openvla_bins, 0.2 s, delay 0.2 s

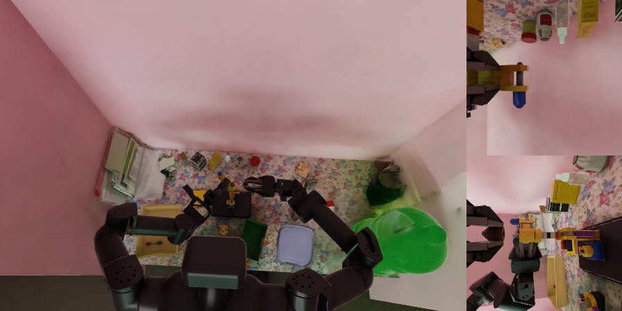R 62 127 1197, -93 -5 36, -20 90 -39, 22. L -31 126 1257, 68 -68 29, 0 -40 -92, 20. Camera 1399, 1 -40 -92

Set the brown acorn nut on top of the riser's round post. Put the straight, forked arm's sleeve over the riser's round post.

128 128 128 128 128 128 0 122 134 125 128 129 127 79
